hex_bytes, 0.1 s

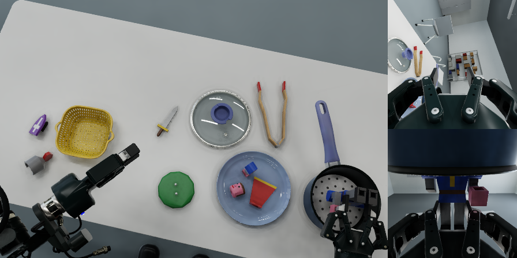R 363 833 73, 19 0 98, -98 0 19, 45. L -119 713 159, 78 8 63, 17 -98 -9, 56. Camera 992, 0 96 28, 100 0 0

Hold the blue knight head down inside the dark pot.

800800800800800800FF08008008008008008005B9
